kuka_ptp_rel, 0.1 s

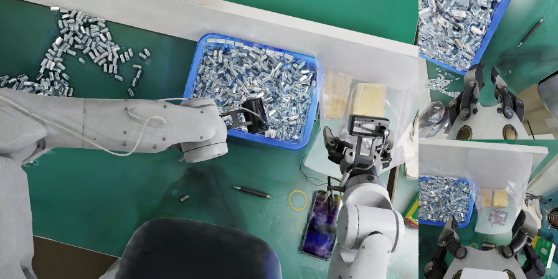R joints -88 -80 93 -127 -77 -3 63, 464 -247 213, 83 11 -54, 13 -99 0, 121. L joints 0 -66 10 -99 13 16 -69, 390 34 144, 16 -8 -98, -87 -48 -10, 13. Camera 183 -5 1266, 18 4 -98, 24 -97 0

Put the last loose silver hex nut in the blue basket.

L: PTP_REL {A1 0.41, A2 0.69, A3 0.33, A4 -1.71, A5 0.30, A6 2.01, A7 0.01}
L: GRIP(11.7)
